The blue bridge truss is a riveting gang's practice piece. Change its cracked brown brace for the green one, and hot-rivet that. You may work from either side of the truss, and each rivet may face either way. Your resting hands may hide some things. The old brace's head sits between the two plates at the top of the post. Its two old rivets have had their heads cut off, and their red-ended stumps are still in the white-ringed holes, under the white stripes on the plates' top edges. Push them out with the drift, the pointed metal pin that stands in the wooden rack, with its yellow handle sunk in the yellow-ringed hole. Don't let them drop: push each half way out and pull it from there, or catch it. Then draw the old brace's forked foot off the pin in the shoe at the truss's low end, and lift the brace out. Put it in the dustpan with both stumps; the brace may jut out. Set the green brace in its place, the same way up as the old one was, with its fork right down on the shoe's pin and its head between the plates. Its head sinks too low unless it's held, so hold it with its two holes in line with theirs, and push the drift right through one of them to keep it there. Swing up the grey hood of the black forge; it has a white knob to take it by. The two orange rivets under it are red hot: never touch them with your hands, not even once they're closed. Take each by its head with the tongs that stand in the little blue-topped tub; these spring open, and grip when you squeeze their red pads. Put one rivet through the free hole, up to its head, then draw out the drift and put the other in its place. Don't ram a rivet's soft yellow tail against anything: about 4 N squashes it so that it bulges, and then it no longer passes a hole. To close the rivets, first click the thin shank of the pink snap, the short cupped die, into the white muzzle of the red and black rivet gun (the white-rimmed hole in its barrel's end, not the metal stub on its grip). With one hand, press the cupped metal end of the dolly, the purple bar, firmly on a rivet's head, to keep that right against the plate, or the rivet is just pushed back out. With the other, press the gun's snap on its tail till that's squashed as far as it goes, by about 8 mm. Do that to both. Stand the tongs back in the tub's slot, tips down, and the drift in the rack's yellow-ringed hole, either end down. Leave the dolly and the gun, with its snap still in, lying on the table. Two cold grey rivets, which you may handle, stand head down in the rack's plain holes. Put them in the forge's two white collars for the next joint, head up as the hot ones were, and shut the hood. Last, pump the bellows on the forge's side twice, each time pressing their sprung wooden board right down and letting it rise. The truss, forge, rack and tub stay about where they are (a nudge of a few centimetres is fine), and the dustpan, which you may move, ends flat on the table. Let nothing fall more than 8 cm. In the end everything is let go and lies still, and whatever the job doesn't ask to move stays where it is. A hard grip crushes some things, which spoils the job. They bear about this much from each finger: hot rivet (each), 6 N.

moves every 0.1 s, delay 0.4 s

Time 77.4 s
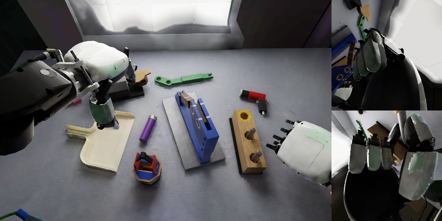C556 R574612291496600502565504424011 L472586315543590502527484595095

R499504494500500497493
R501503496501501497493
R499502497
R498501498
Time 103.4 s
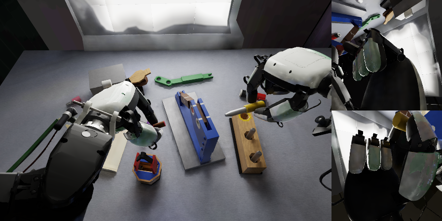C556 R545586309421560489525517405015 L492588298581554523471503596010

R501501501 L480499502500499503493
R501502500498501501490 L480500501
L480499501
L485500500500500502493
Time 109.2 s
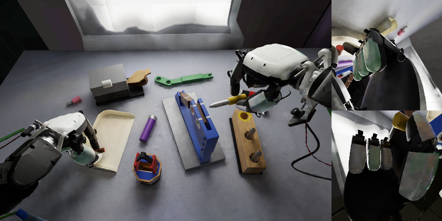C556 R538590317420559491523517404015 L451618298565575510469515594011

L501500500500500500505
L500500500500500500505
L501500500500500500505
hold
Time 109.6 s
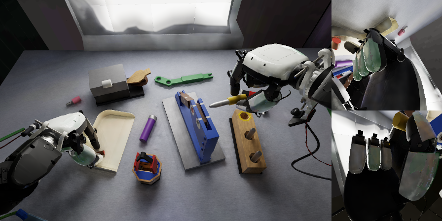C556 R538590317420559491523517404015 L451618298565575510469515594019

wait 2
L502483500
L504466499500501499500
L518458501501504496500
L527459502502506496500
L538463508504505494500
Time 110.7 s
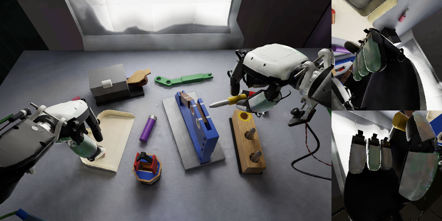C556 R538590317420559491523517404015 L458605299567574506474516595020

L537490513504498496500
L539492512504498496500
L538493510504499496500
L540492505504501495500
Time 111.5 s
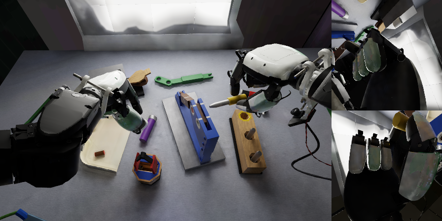C556 R538590317420559491523517404015 L484593308574565516472508596020

L520494497502501497500
L518494497503502497500
L516495497503502498500
L512496497
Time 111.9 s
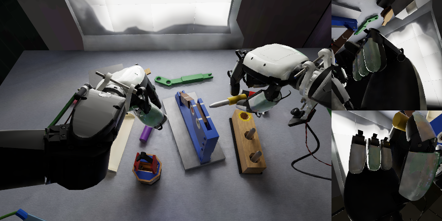C556 R538590317420559491523517404015 L494590309577561519472505596020

L511496497501501498500
L510496498
L509498498501501499500
L509497499502501499500
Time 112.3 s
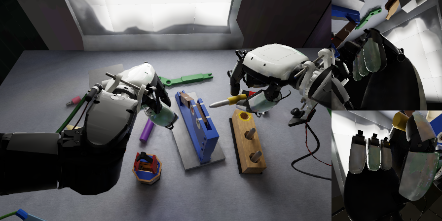C556 R538590317420559491523517404015 L500588309579557521473502596020

L508497499
L505499498
L502499499
hold
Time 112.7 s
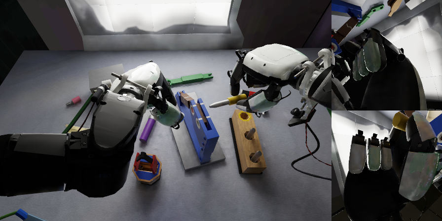C556 R538590317420559491523517404015 L503587308580556521474502596020

hold
hold
R498500500 L501502500
R496500499 L502503501
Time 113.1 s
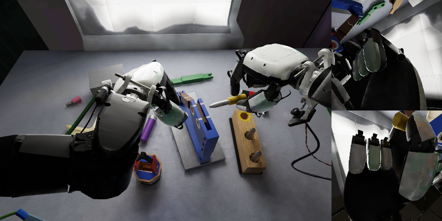C556 R538590317420559491523517404015 L505586308581555521475501597020

R494500498 L502504501
R495499498 L501504501
R494499498 L501505501
R494499498 L501506501
R493499498 L502506501
R493499498 L502506501
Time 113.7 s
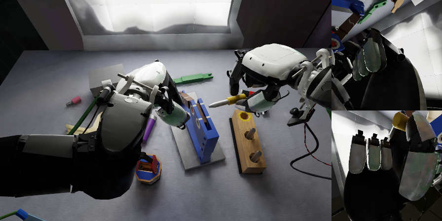C556 R537590317420559491523517404015 L506586308582554521475500597020

R493499498 L502506501
R493500498 L502507500
R493500497 L502507500
R493500497 L503507500
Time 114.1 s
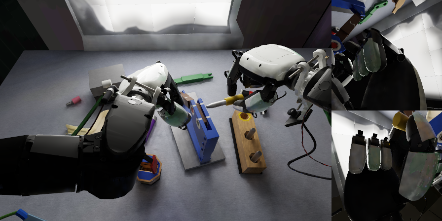C556 R536590317420559491523517404015 L507588308582554521475500597020

R494499498 L502506501
R494499498 L502506501
R494499498 L502506501
R493499497 L502508500
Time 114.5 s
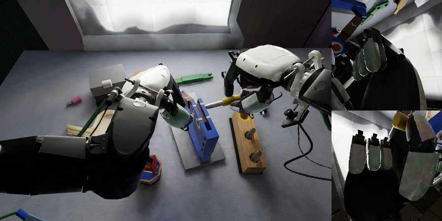C556 R534590317420559491523517404015 L508589309581554521475500597020

R492500497 L502508498
R492500497 L502508496
R493500497 L502509495497500500500
R500500500500500500490 L500500500500500500500
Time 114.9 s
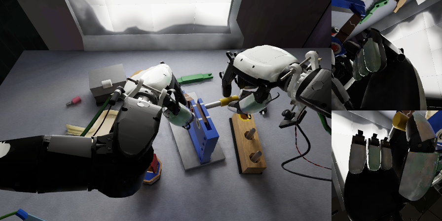C556 R533590316420559491523517404015 L508589310581554522475498597020

R500500500
hold
hold
L500502498499500500510
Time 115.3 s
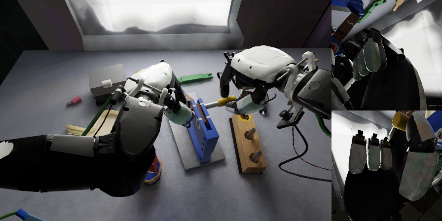C556 R532590316420559492523517404015 L508589311581554523474497597020

L500502496498500500510
L500501494497501500508
L500501494496501500506
L500500496498500500505
L501501499499500500505
L501503500500500500505
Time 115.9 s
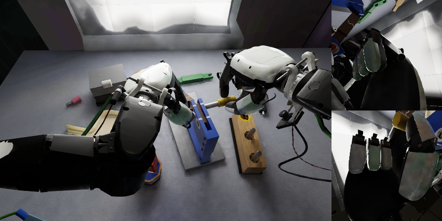C556 R532590316420559492523517404015 L508589310581554523474498597024

L500504501500500500505
L500503500500500500505
R498500499 L500506500
R497500498 L500508499
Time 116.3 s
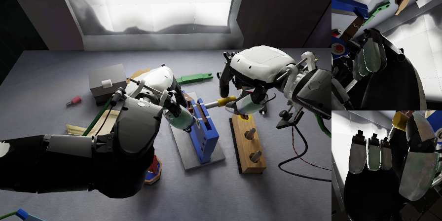C556 R532590316420559492523517404015 L509590309581555520475501597025

R496499498 L500510498
R496499498 L500510497
R500500500 L500500500500500500500
R500500500 L500500500
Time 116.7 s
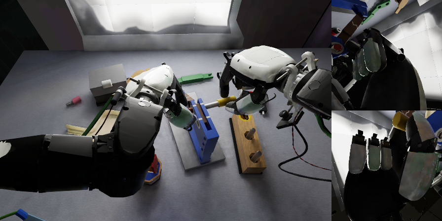C556 R532590316420560492522517404015 L509589310581554521475499597026

hold
hold
hold
L499502499493500502500
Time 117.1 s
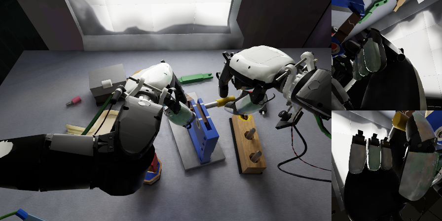C556 R531589316420559492522517404015 L509589311581554522475498597026

L498503499486501504500
L500499501486501503500
L502493506489500502500
L502494506491500502500
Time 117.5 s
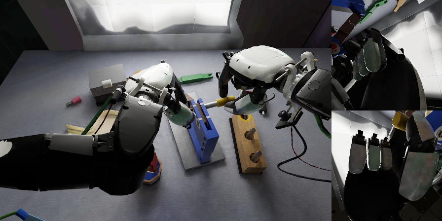C556 R531589316420559492523517404015 L509590310581555520475500597026

L502496505493500502500
L504498503493500501500
R499500499 L504499502496499500500
R498501498 L503499503
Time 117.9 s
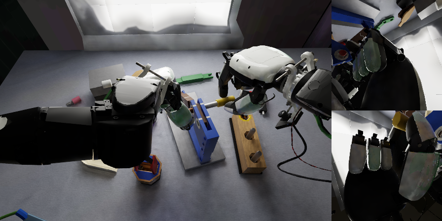C556 R531589316420559492523517404015 L508593308577563506476519595026

R498501498 L501500502
hold
R498500499 L499499502
L499499502
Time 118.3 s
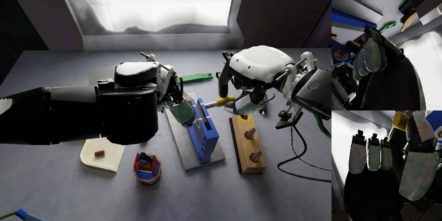C556 R531589316420559492523517404015 L508593308576565500476528593026

L499499502
hold
hold
hold
hold
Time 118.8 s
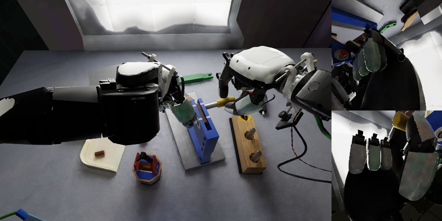C556 R531590316420560492522517404015 L509593308576564501476528593026

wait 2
R499500500 L500498501
R499500500 L501497502
R498500499 L501495503
R498500499 L501495503
R498500499 L501497502
R498500500 L501498501
R498500500
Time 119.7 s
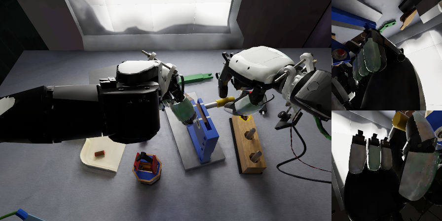C556 R531590316420560492522517404015 L509592309576565501476527593026

hold
hold
hold
hold
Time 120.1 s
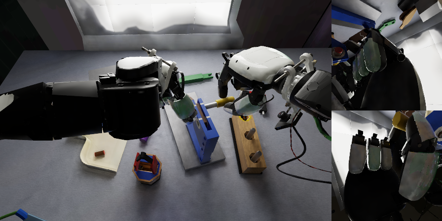C556 R531589316420560493522518404015 L509591309576565501476526593026

hold
R502500501
hold
L501500500500501500472
L501499499500501500472
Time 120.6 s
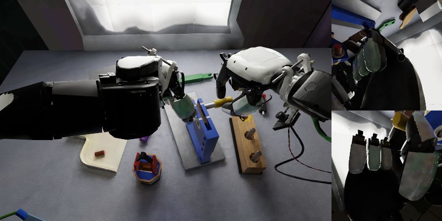C556 R530590315420559492523517404015 L509591309576565501476526593026

L501499499500500500484
L500500500500500501493
L500500500500500500493
L500500500500500500493
hold
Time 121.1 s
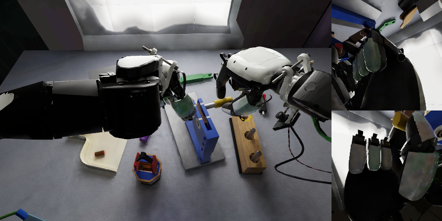C556 R530590315420559492522517404015 L509591309576565501476527593011

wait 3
R506500501 L494500499
R512500503500501499490 L488501498
R515500504 L486501498
R514500503 L484503499501499501493
R513500503 L482505499502498501493
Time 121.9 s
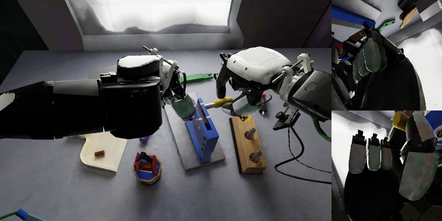C556 R530589315420559492523517404015 L509591309576565501476526593011

R513500502 L481506499502498502493
R513500502 L480507499501498502493
R513500502 L481506499501497502493
R511500500 L481507500502497502493
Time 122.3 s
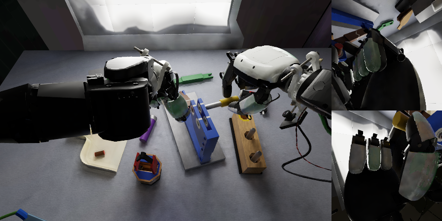C556 R533589316420560492522517404015 L506591309576565502476526593011

R509500497499501500490 L482507500503497502493
R507500495 L481508500502497503493
R506499494 L481509500502497504493
R505499493 L482508501503497503493
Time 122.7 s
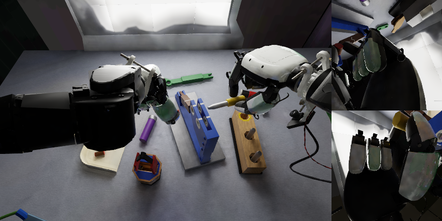C556 R537589316420560492522517404015 L500592309575566506473523593011

R505499493499500500490 L482508501503498503493
R505499494 L482509500502498503493
R505499495 L483508500502497503493
R504500495 L483507501502498503493
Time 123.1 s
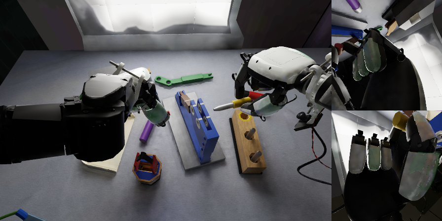C556 R540590314420560492522516404015 L494595310573567511469518593011

R503500496499500500490 L483507501502498503493
R503499497 L482507501503498503493
R503499496 L482508501503498503493
R503499496 L482508501502498504493
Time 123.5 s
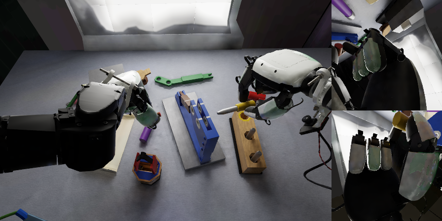C556 R541590312420560491522515404015 L490597311572568515466515593011

R502500495 L482508501502498504493
R502499496 L482507502503498503493
R502499496499500500490 L483507501503499503493
R502499498 L482507501503499503493
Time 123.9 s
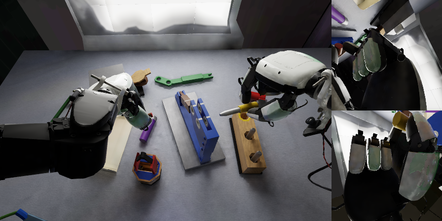C556 R543589311420560491522514403015 L484599311569569520464509593011

L482507502503499504493
L481508502502499504493
L481507502502499504493
L480507503503499504493
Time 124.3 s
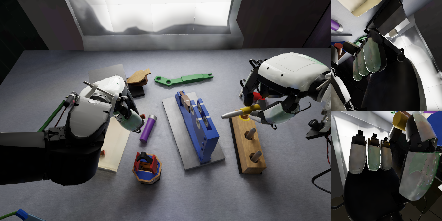C556 R544590310421560490522514403015 L479601312567570524463504593011

L481507503503499504493
L480507502503498504493
L481507502503498503493
L481507502503500504493
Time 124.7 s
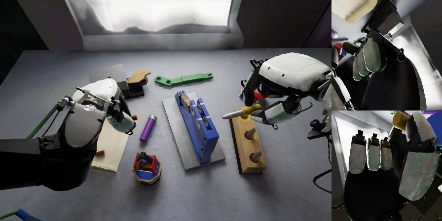C556 R544590309421560490522513403015 L474603313565571527462500593011

L481507502502501504493
L481507502502500504493
L480507502502500504493
L481508502503501504493
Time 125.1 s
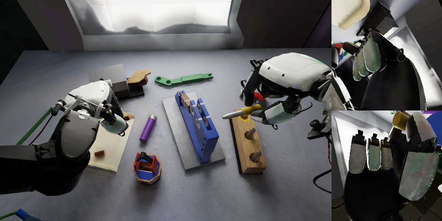C556 R544589309421560490522513403015 L468605314562572531461494592011

L481507502503501505493
L482507501502500505493
L484506501502500503493
L488505501
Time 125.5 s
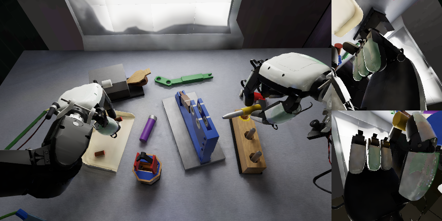C556 R544589309421560490522513403015 L463607315560573532463490592011

L489506500501500503493
L491507500501500503493
L492508500
L493508500501501502493
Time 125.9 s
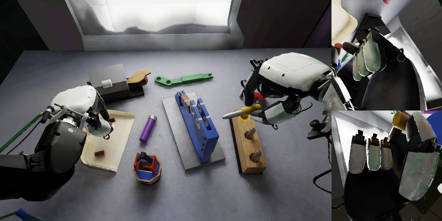C556 R544589309421560490522513403015 L458609316558574534464486592011

L494508500
L493507500
L494507499500500502493
L495506500
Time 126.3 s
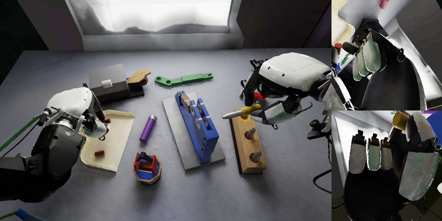C556 R544589309421560490522513403014 L455611316556575535465483592010

L496505500501501502493
L497506499
L497506499
L498507499
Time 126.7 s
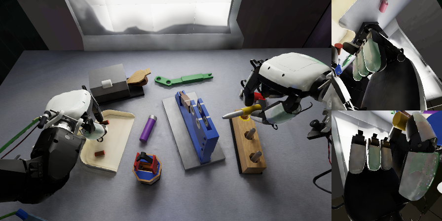C556 R544589309421560490522513403014 L453613316556575536465482592010

L499507499
L499507499
L500507499
L500507499
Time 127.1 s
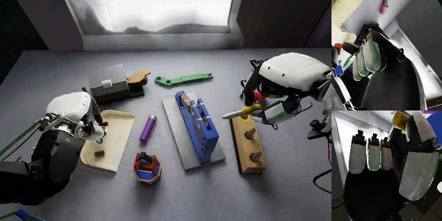C556 R544589309421560490522513403014 L452614316555575536466481592010

L499506500
L499505499
L499503499
hold
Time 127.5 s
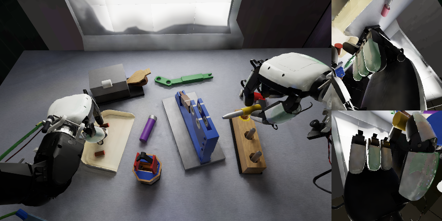C556 R544589309421560490522513403014 L452616316555576536466481592010

hold
hold
L499500500500500500519
L499500500500500500519
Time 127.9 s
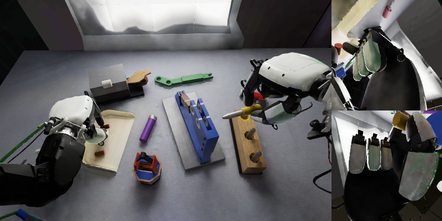C556 R544589309421560490522513403014 L452618316555576536466481592010

L500500500500500500512
L500500500500500500509
L500500500500500500507
L500500500500500500506
L500500500500500500505
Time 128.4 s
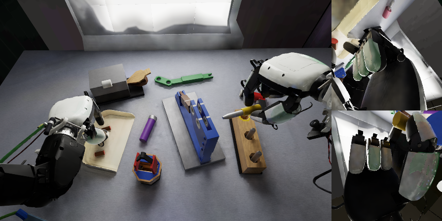C556 R544589309421560490522513403014 L452618316555576536466481592016

L500500500500500500505
hold
hold
hold
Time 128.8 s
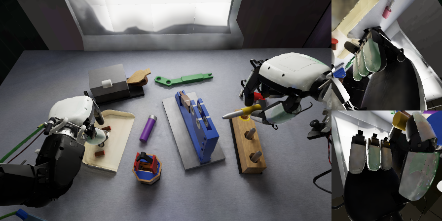C556 R544589309421560490522513403014 L452618316555576536466481592020

hold
L501483501500501500513
L501467501501503501513
L504465506504508500511
L504471511507513500508
L506480509506516502506
L506483507505517503505
L507485505504517503505
L505485505504516504505
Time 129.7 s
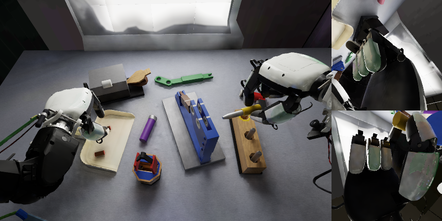C556 R544589309421560490522513403014 L454611316557575533472479594027

L504485505503517504500
L505486505503517503500
L502486506502517504500
L501486506502517505500
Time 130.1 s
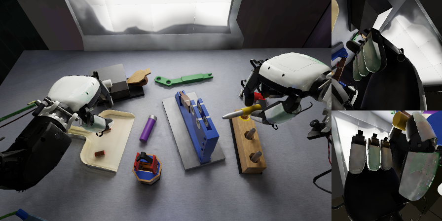C556 R544589309421560490522513403014 L460603319564574523500471596029

L499486508501516506500
L499485511500516506500
L501486515499516507500
L504486519499515508500
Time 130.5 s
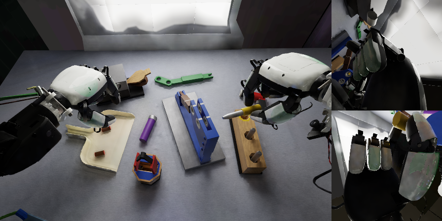C556 R544589309421560490522513403014 L464599318565576507526470592029

L515488523500514508500
L527490524501515508500
L539493519503515507500
L545494515504514506500
